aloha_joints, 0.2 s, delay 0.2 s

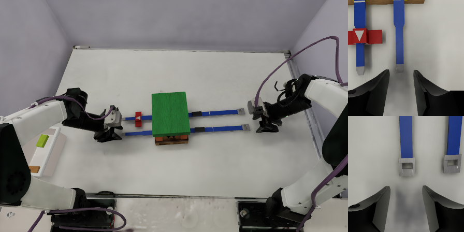R joints -14 109 73 -64 -32 -111, 313 -315 46, -4 57 -82, 100 8 1, 51. L joints 3 94 51 -48 50 91, 266 221 53, 6 -76 -65, -100 -7 0, 36. Camera 9 3 706, 45 1 -89, 2 -100 -1
[0.053, 1.641, 0.884, -0.835, 0.864, 1.581, 0.40, -0.240, 1.911, 1.266, -1.121, -0.561, -1.945, 0.55]

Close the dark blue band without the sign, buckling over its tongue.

[0.048, 1.643, 0.883, -0.820, 0.861, 1.566, 0.39, -0.183, 1.881, 1.207, -1.017, -0.579, -1.862, 0.57]
